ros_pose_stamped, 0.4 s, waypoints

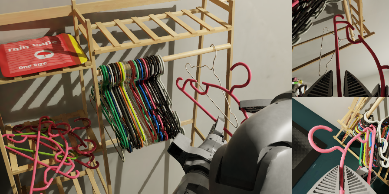R 287 -137 264, 63 77 5, 46 -33 -82, 8. L 340 -101 184, 54 -84 -5, -26 -22 94, 26. Camera -220 573 824, 68 -50 -54, -59 -81 0
right_pose: {position: {x: 0.2865, y: -0.1366, z: 0.2637}, orientation: {x: -0.690, y: 0.029, z: -0.434, w: 0.579}}
right_gripper: {position: 0.0079}
left_pose: {position: {x: 0.3397, y: -0.1005, z: 0.1838}, orientation: {x: 0.719, y: 0.080, z: 0.307, w: 0.618}}
left_gripper: {position: 0.0262}

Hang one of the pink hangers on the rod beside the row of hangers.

right_pose: {position: {x: 0.2869, y: -0.1372, z: 0.2632}, orientation: {x: -0.688, y: 0.027, z: -0.436, w: 0.579}}
right_gripper: {position: 0.0000}
left_pose: {position: {x: 0.3999, y: -0.0407, z: 0.1877}, orientation: {x: 0.749, y: -0.190, z: 0.414, w: 0.481}}
left_gripper: {position: 0.0279}
